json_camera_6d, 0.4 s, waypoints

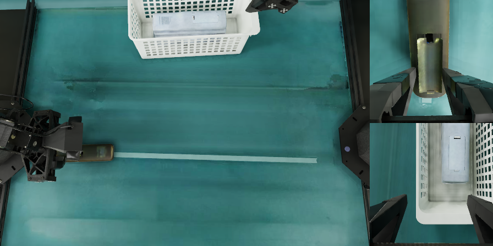R 128 -259 671, -52 25 81, -5 -96 27, 56. L -285 69 787, 21 25 95, 3 97 -26, 23. Camera 809, 0 -26 -96
{"right": {"position": [0.128, -0.259, 0.671], "rotation": [-0.851, -0.100, -0.516, -0.050, -0.962, 0.269], "gripper": 0.056}, "left": {"position": [-0.285, 0.069, 0.787], "rotation": [0.978, -0.080, -0.194, 0.028, 0.965, -0.260], "gripper": 0.023}}

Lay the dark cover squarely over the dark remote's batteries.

{"right": {"position": [0.128, -0.259, 0.671], "rotation": [-0.851, -0.101, -0.516, -0.049, -0.962, 0.269], "gripper": 0.056}, "left": {"position": [-0.289, 0.068, 0.791], "rotation": [0.982, -0.083, -0.171, 0.036, 0.965, -0.260], "gripper": 0.017}}
